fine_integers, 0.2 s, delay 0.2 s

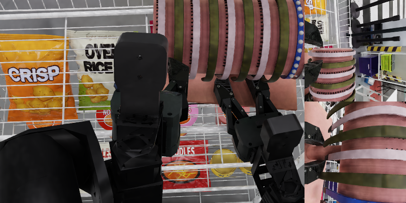R 589 -132 32, 97 19 -17, 19 -98 0, 26. L 520 7 196, 81 -11 -57, -10 -99 4, 30. Camera 230 19 772, 37 -1 -93, -2 -100 0
58864,-13164,3182,-23066,-2236,-19328,2569,51994,731,19647,27128,-1077,14106,2967

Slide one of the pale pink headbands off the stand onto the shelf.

58868,-13163,3181,-23078,-2225,-19324,0,53428,448,18629,27133,-1066,14123,2178
